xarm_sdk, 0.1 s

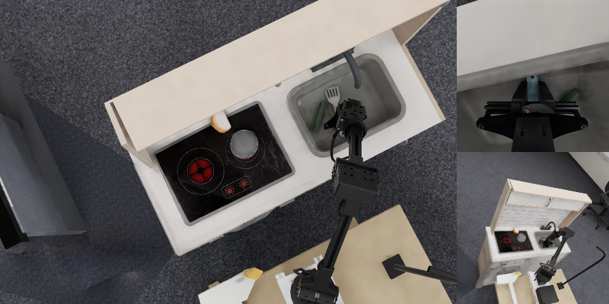R 305 -244 17, 0 -1 -100, 18 98 -1, 18. Camera 196 121 1498, 11 -6 -99, -40 -92 1
arm.set_servo_cartesian([305.0, -243.9, 17.0, -179.6, 0.0, 169.8])
arm.set_gripper_position(278)

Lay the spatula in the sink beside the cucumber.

arm.set_servo_cartesian([303.2, -245.6, 16.3, -179.9, -0.1, 169.3])
arm.set_gripper_position(173)
